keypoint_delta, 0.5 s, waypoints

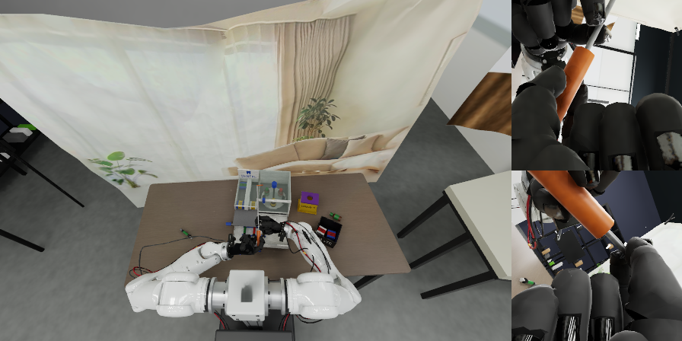R -18 1018 476, -56 -82 -10, 82 -53 -20, 3, tips -13 -149 190, 3 -150 173, -18 -126 102, 0 -129 94, 5 -127 81. L -14 1044 406, 69 41 60, 64 -73 -24, 16, tips -16 148 188, -7 163 183, -16 121 101, -5 122 92, 9 124 83. Camera 1317, -2 78 62, 100 3 0

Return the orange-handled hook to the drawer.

R500500499504498500497502502m500500500 L499501500512484495487513505t492493504i495509505r500500500
